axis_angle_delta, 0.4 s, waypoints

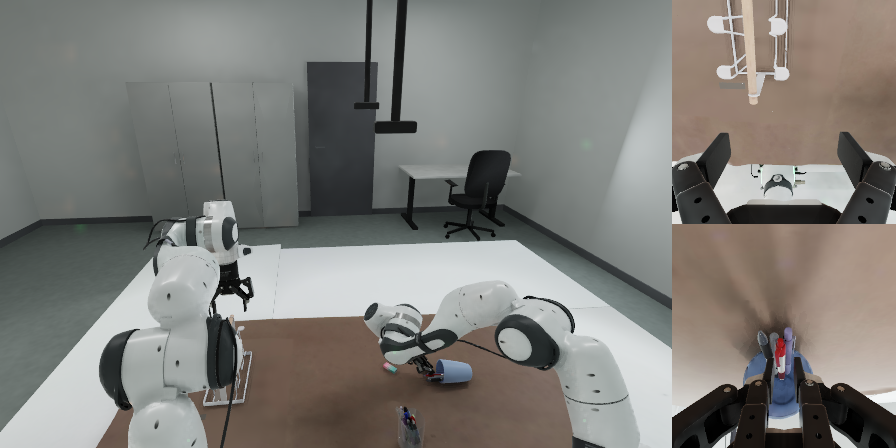R 540 -227 44, 1 -65 -76, 100 -5 6, 21. L 513 436 337, -15 -3 -99, 5 -100 3, 88. Camera -411 180 976, 93 -7 -36, -7 -100 0

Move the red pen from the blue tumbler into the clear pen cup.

right position: -0.2 -0.3 -1.8; rotation: 1.00 -0.03 0.04 0.2; gripper: 2.1
left gripper: 8.8
